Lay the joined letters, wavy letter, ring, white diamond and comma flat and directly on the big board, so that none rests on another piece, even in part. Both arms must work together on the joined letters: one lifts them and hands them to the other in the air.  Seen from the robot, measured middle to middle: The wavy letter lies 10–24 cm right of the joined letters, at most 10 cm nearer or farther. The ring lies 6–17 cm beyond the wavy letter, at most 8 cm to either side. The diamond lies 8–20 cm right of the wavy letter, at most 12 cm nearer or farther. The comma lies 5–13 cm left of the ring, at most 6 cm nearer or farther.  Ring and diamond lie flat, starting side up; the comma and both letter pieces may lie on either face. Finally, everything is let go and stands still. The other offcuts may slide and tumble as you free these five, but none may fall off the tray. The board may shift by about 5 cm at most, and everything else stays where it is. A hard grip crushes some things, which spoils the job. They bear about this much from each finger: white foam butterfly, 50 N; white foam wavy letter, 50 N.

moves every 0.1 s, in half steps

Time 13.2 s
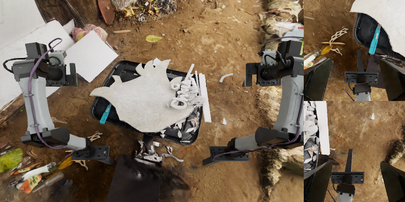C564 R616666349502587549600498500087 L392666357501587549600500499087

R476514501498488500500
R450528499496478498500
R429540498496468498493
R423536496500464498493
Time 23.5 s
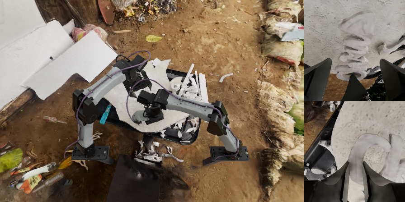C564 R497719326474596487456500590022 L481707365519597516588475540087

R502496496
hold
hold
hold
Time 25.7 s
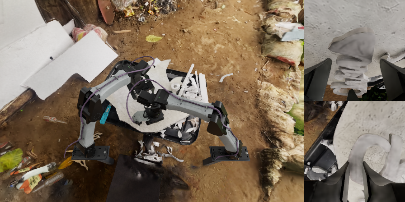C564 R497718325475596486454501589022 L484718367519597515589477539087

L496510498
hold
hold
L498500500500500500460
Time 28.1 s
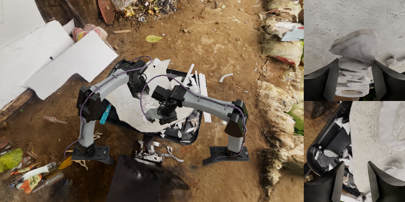C564 R515713323472594481455505589042 L478721369517598511590480538056

R571512484497494510496 L405510532490502517490
R569506485499494512500 L406512526490504517490
R569504486500494514500 L406510522488504519490
R569508485500492514500 L406510522488504519490
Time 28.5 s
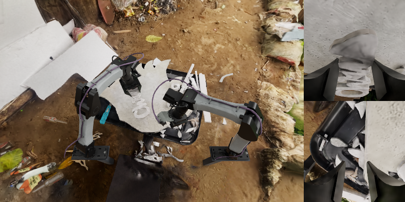C564 R528716321473594480455506589038 L465722375511599506591488539056

R567514485499492512500 L406516524488504519490
R565516485499492510500 L404524521488504521490
R555516486499492510500 L423548512492504517490
R549514487499494510500 L444566504494504515490
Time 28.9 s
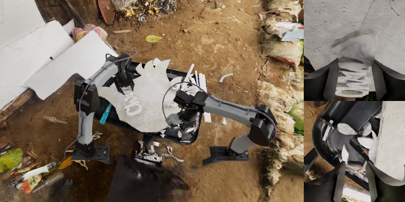C564 R538720319472594480454506588038 L454726379506600502592494540057

R539512486499494510500 L466564498497504510490
R533510486497494510500 L480558502501504508490
R525508489497494510500 L487536509505502506490
R521508490497496508495 L489522511504500504490
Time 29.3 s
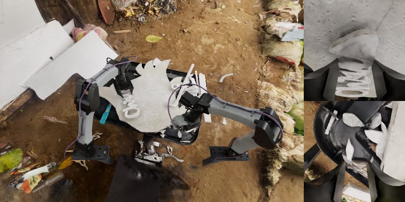C564 R545723318472594479452506588037 L451733378503600499593497537057

R517506488499496508495 L487514509505500506490
R515504488499496508500 L487514505
R515502488499496508500 L484512504501500506514
R515502490497498508500 L484512504501498506514
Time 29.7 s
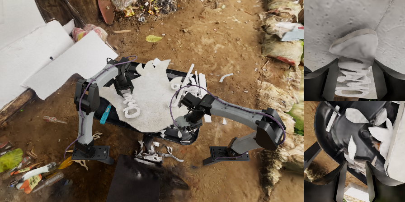C564 R548725318472594479452505587034 L451734378503600500593497537063

R515502490497498508500 L486480502501498506512
R515502488497498508500 L488448501
R511500489497498508500 L492442499
R509500487497498508500 L505422493502502500500
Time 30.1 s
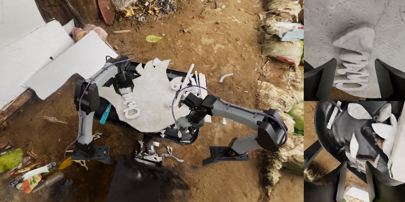C564 R550726317472594479452505587034 L451730380502600502593497537069

R509500489497498506500 L512416481500506500500
R507498489497498506500 L527422471510518495500
R505496489497498506500 L543430467519530490500
R503496490497498506500 L556442460525538487500
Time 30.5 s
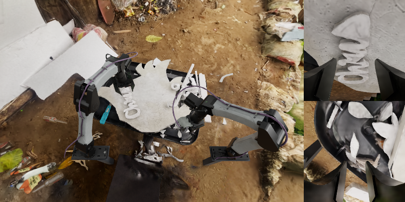C564 R550726317472594479451505587034 L453725377502600503595497530069

R503496488497498506500 L569440468534544480500
R505496487497498506500 L575442484542544475500
R503496490497498506500 L575444490543544473500
R501498494 L580446493543544471500
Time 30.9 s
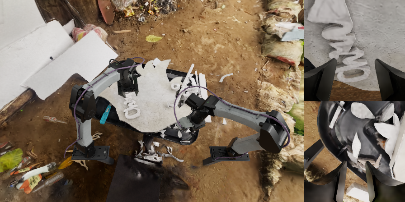C564 R551726316469593478451504587034 L461723370509599513599490508069

R500500496 L584444495545546469500
R502502496 L586444495545546469500
L588440493545546467500
L592436492544546465500
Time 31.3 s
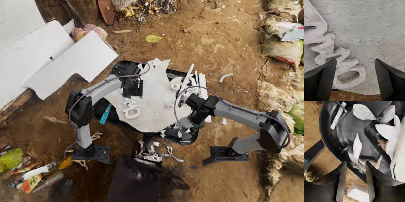C564 R551726316469592477450505586034 L469723367519595523598484488069

L594436492544548465500
L596434492544548465500
L596432492544548463500
L595430490544548463500
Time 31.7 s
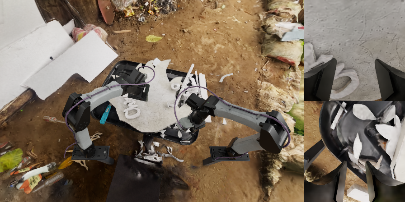C564 R551726316469592477450505586034 L479723363534589532590479461069

L595426488544550463500
L597424487544550461500
L599422485544552461500
L599426483544552461500
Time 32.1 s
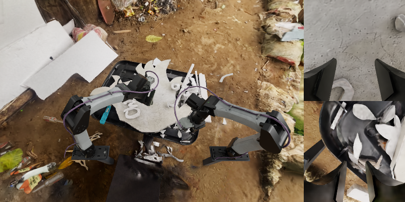C564 R551726316469592477450505586034 L489722360549581534577479440069

L599426481544552461500
L596430479544550459500
L594430480544550459500
L589432482540546459500
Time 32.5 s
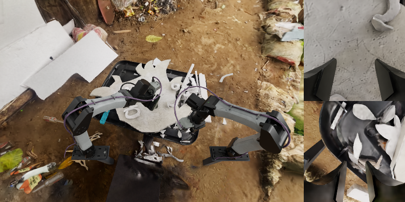C564 R551726316469592477450505586034 L498724356562572532560483422069

L585432485538542462500
L575436488532538464500
L569446486529534469500
L559454488523530473500
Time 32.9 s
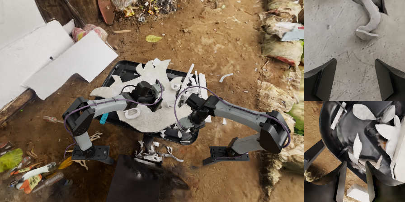C564 R551726316469592477450505586034 L504721355572563530548487413069

L555464486521526476500
L549472485518524478500
L546476483516524480500
L546472483514524480500
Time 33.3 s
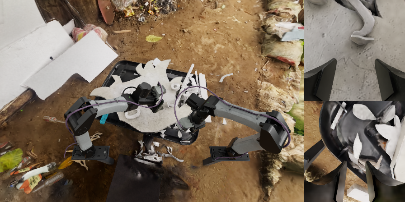C564 R551726316469592477450505586034 L507722354577558528540492409069

L546470483516522478500
L544470483514522478500
L540472484514520480500
L537468486510518483500
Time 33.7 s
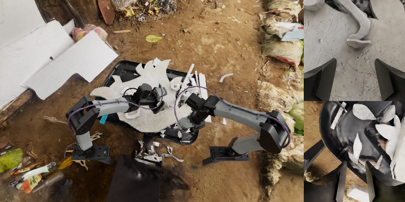C564 R551726316469592477450505586034 L509723353579555526535494407069

L533466486508514483500
L531464487506512483500
L531466487506512485500
L529468487506512485500
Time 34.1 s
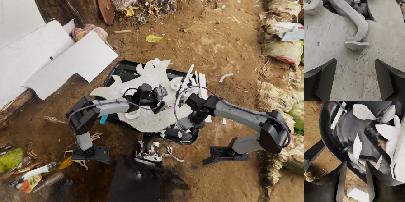C564 R551726316469592477450505586034 L511722353581553525532495405069

L525470489505510487500
L518476496505506489500
L510484501503502494500
L504488502
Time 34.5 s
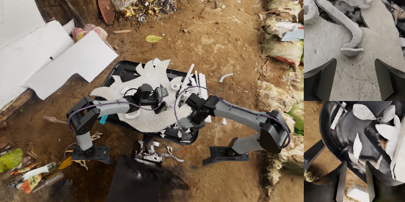C564 R551726316469592477450505586034 L513719352584549523529495404069

L502492502
L500496500
L500496500
L500496500
L498496502
L498496502
L498496502
L498496502
L498496502
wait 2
R494524499502502498500 L509516511
R487548495502504498500 L520534520500500502500
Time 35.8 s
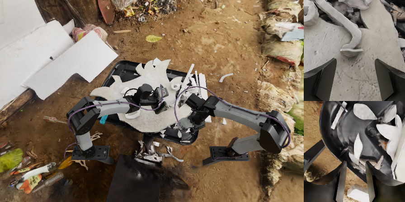C564 R551727315469592477450505587034 L514720352585548522528495404069

R479568494 L535552522
R472576497 L545564525
R470556505 L534548516
R475534511 L523522512
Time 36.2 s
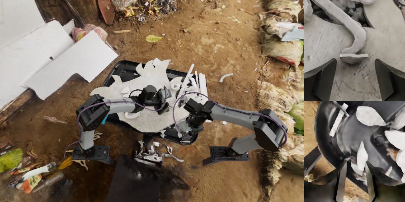C564 R550735314470592477452506587034 L518728354583551521528494404069

R479520508 L515502510
R486520503 L513496513504498496500
R490516501 L511500511
R490516499 L511502509
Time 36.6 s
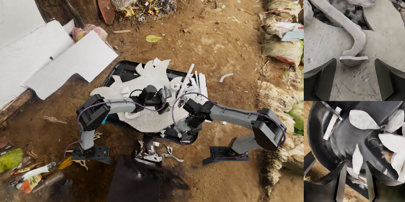C564 R549736315468592478452504588034 L518727354584550521528495404069

R494512499 L509504507
R496508500 L504510504
R498506498 L500510500
R500506498 L500506500
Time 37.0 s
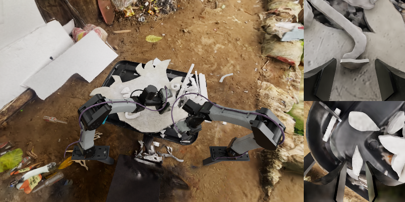C564 R548737315469593479453504588034 L520728355585549522527495404069

R500506498500498500467 L500500500500498500461
R500506498498498500467 L500500500500498500461
R502506496498498498484 L500500500500500500476
R502506496498498498485 L500500500500500500483
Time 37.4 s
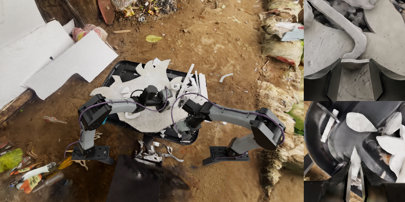C564 R548737315468592479452503588016 L520728355584549522528495404049

R502506496498498498485 L498500500500500500483
R502506496498498498485 L498500500500500500483
R502492496 L496492500
R502480496 L494482499
R502452496 L490462497
R502424496 L486442498
R500390500 L479416494
R502368498 L475390495
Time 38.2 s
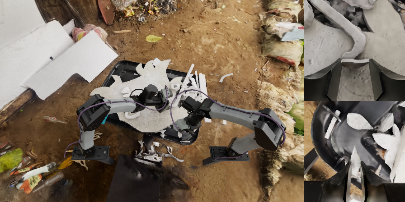C564 R546729316469593479452504588016 L519725354584550522528495404049

R507394493 L479402496
R517432486 L483432496
R522468482495500494490 L481470494
R517476486 L479490492495500507490
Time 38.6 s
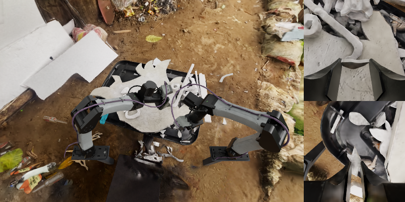C564 R547721316469593478452505588016 L519716354585548522528496404049

R509474491 L481486492496500504490
R506474495 L485482496
R502476498 L490478499
R498480500 L494484501
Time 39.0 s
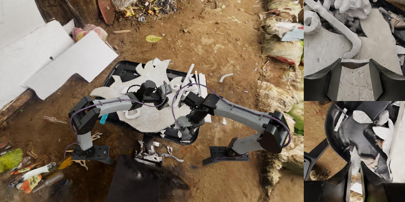C564 R548719315470593478452505588016 L517714353584549522528495404049

R500488500 L496498502
L498506500
L500506500
L500506498
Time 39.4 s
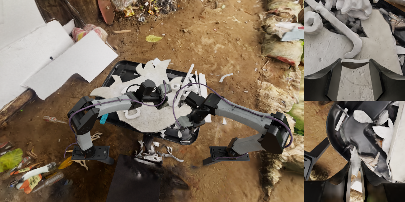C564 R548718315469593478452505588016 L517713354584549522528495404049

R496500502 L500506498
L500506498
L500504498
L502506498
L500506498
L500504498
R482504520 L479510510493492513490
R466504540 L456516523484484524490
R452508556 L437518535480476534490
R452516561 L433510546478472539490
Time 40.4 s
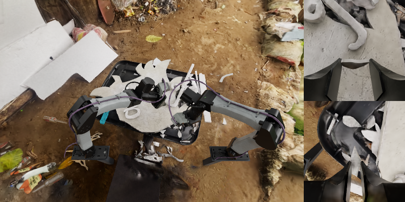C564 R542716320469593479452504588016 L512715356578558522533492406049

R454518561 L428514542476468541490
R457516565 L421528537473468545490
R457516565 L415546531469466550490
R459520565 L413558530465466552490
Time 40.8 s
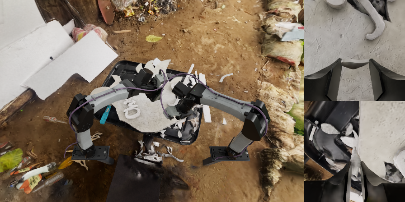C564 R532717330467592480453502588016 L503712364566571526546490412049

R464532558 L410566528464464554490
R472542553496500496490 L408564524464464554490
R486564538494500497490 L406558522466464554490
R495578527496500496490 L404554521466464554490
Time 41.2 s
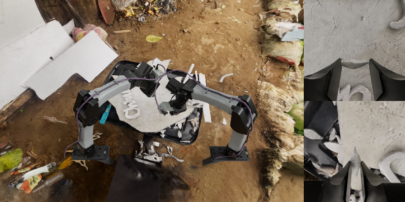C564 R527721336468593479453504588016 L493716371547585524560490420049

R498574520 L405560518466466554490
R502570514 L407566514466466554490
R505558510 L422588500471474543490
R505546510 L437602491477482533490
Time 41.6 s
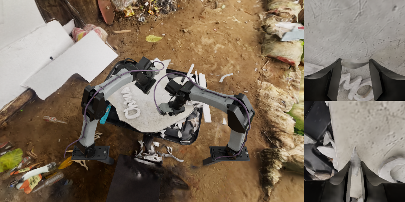C564 R526726337468593480453503588016 L483722376530594519570492429049

R505538510 L454594483484488524490
R507536507 L470584485490490519490
R511536507496498496520 L484560498496492515490
R511536505496498496520 L490544503497492510490
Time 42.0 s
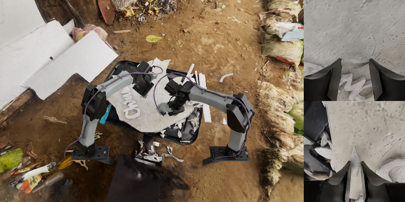C564 R526727338468593480453503588025 L480729374524596515571493430049

R517502508496498496517 L492540503497492510490
R519460508 L490538499497492510490
R513450507 L488538499495492511490
R513430513 L488540497495492513515
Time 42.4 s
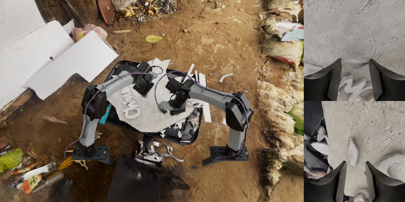C564 R528726341469593480453504588034 L480730375524596516572493431049

R520416516496500500500 L487534495495494511515
R522420534496512504508 L487494493497496508512
R523436546495524507508 L487448489
R521466526490520505505 L491440491
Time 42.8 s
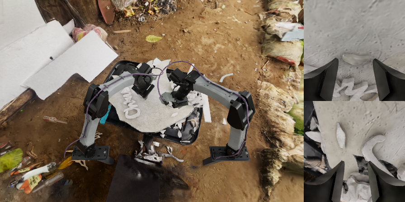C564 R530716349464592485459499591042 L478732375520597515574495433062

R513476529489526505508 L485416490
R504480538489532509508 L476398486
R499482532491526507505 L476406486
R501480542491530511508 L459396488508494495500
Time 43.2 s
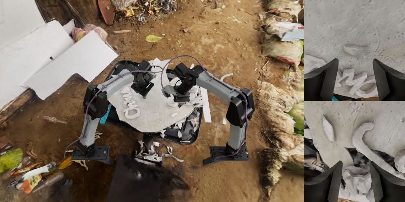C564 R533715356461591487470500596051 L477727374518597513574495433062

R495476551493534513507 L440388488515488492500
R494478541493528513500 L446400488515488492500
R493478551496532515508 L441404490517484490509
R492480559496534517508 L437416491517484490509
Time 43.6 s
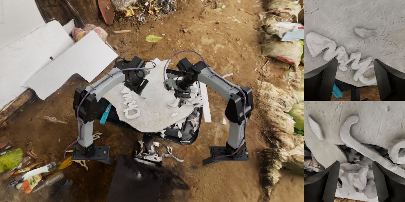C564 R535715363457590491484502599061 L468717372519596519579497438068

R487480550498528514505 L447436490513486493505
R488484556500530516507 L445426498517486490500
R488488558500532516507 L444418502523484489500
R485486550500526516500 L454428499519488490500
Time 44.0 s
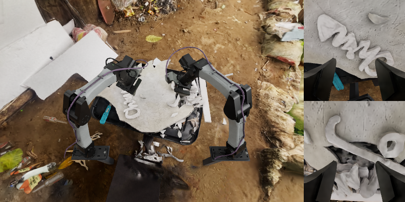C564 R536715371453588497498502600070 L458712371518595524583498445071

R486490552500528516505 L448422502523486489508
R486492552500526516505 L446422502525484489508
R483492550502526516506 L441426498523484489508
R486492552502524516500 L444422500523484489500
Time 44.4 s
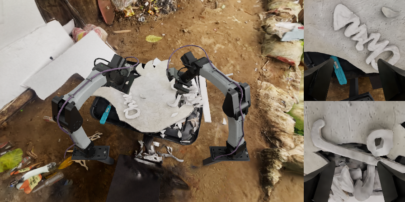C564 R536717377450587502510503599077 L449705370518593532588500452080

R485492546502522514505 L454426503523486489500
R484492542503520514500 L460436500519490492500
R484490536503516514500 L468446497517492492500
R485490532503514514500 L472450499515494492500
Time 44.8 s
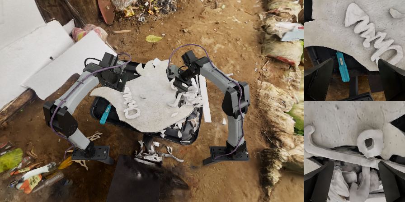C564 R537718382448585507518503598080 L443700371517591537591500458080

R487494528501514512500 L475452497515494492500
R487496528501514512500 L480452498515496492500
R486500524499512510505 L481452496515496494505
R488500523499512510505 L484454498515496494505
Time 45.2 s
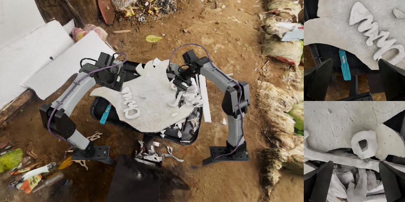C564 R536719384447584510523503597083 L440698371517590540592500460084

R490500521499510510500 L484456498515496494500
R490496521501510510500 L484456498515496494500
R488492517501508510500 L482454498515496494500
R487492511501506508500 L482454500515496492500
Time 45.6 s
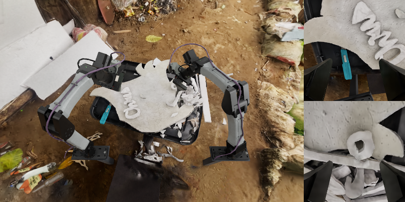C564 R537719386447584512526503597085 L438697370517590541593500462085

R487492509501504508500 L486456498513498495500
R489494507501504506500 L492460497513500495500
R489494507501504506500 L498464496511500495500
R490494505499502506500 L498464496511502495500
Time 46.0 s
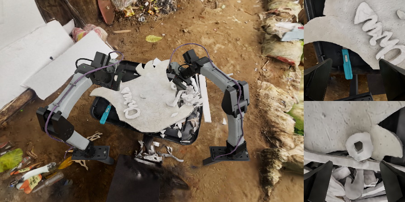C564 R536719387446583513527503596085 L437696371516589542593500463085

R492496503 L498464496511502495500
R494496503 L498464496511502495500
R496494504 L500468496511502495500
R497490506 L500480500508502497500
